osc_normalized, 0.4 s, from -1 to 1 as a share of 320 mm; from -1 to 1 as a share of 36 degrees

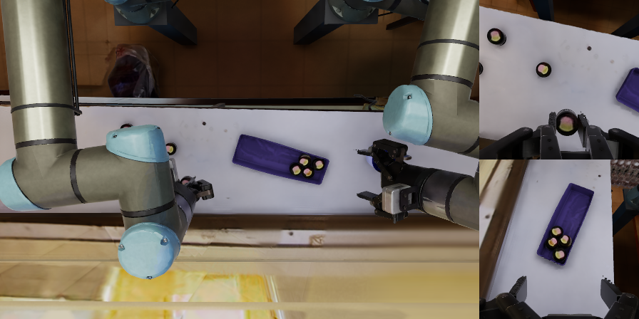R -437 -241 121, -2 44 -90, 99 11 3, 87. L -467 128 111, 0 -1 -100, 17 -98 1, 29. Camera -253 1 848, -21 1 -98, 0 -100 -1

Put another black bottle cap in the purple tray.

[0.044, -0.105, -0.073, 0.353, -0.096, -0.132, -0.99, 0.000, 0.000, 0.000, 0.000, 0.000, 0.000, 1.00]
